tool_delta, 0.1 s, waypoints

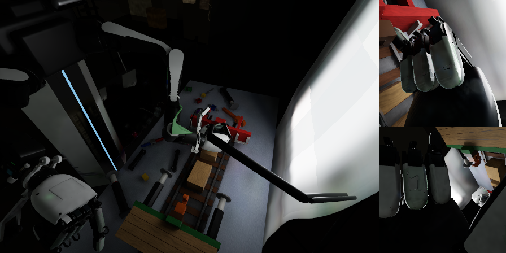R -250 449 88, 18 98 -9, -91 20 35, 95, tips 35 127 69, 35 6 77, 23 74 8, 39 72 -5, 53 72 -17. L 118 561 510, 19 69 69, 90 15 -40, 40, tips 30 -105 73, 31 -39 76, 20 -74 9, 32 -73 -5, 47 -73 -20. Camera 679, 0 73 68, 100 0 0

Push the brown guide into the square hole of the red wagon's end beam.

R501500500500501500500 L508500508500499499460i500500500
